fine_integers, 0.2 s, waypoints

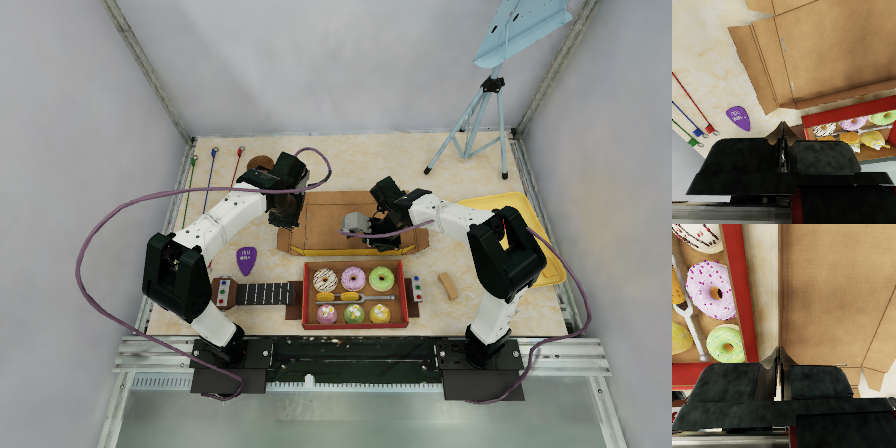R 279 -78 47, 1 44 -90, 100 0 1, 3. L 305 162 132, 33 -8 -94, -25 -97 0, 0. Camera -162 0 960, 50 4 -87, 1 -100 -4
27895,-7827,4681,-19761,-19746,-4619,251,30518,16159,13224,30299,-3868,5272,0

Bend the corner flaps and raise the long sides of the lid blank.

27667,-7952,4783,-19735,-19719,-4467,0,30519,16160,13228,30293,-3862,5268,0
